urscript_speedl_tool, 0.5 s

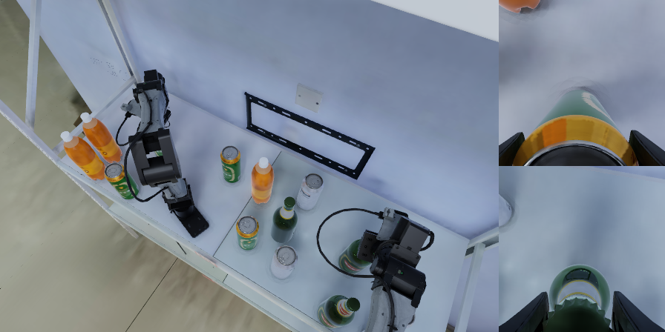R 323 796 231, 19 82 53, 95 -1 -32, 43. L -334 886 644, -35 93 11, 32 0 95, 67. Camera 1029, 0 87 49, 100 0 0

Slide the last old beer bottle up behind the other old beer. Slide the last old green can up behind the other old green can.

speedl(in_tool([-0.092, -0.026, -0.071, 0.01, 0.01, -0.03]), a=5) # right
rq_move(255) # right
speedl(in_tool([0.027, -0.132, 0.017, 0.21, -0.01, -0.51]), a=5) # left
rq_move(190) # left
